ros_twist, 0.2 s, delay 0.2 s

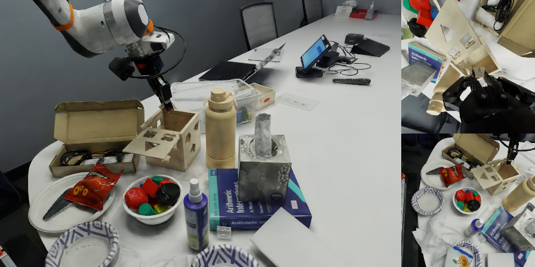R 585 221 193, 19 -16 -97, 38 92 -8, 29. Camera 69 -349 558, 65 55 -53, 63 -78 -4

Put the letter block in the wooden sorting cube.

twist: {linear: {x: 0.021, y: -0.025, z: -0.120}, angular: {x: -0.01, y: 0.02, z: -0.03}}
gripper: {position: 0.000}
